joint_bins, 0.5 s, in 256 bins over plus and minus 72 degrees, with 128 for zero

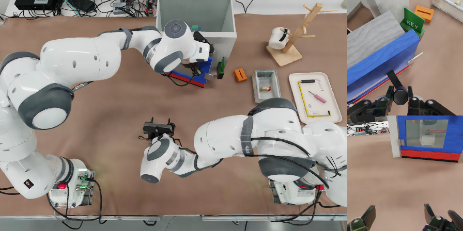R joints 78 44 7 -98 -75 110 141, 259 93 66, 86 -6 -51, -8 -100 -2, 77. L joints -45 27 -10 -98 6 144 -2, 454 -70 211, 19 -27 -94, -82 -58 0, 22. Camera -89 21 1043, 35 1 -94, 0 -100 -1

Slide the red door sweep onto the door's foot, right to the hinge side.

128 128 128 128 128 128 128 233 128 132 129 135 128 125 128 14
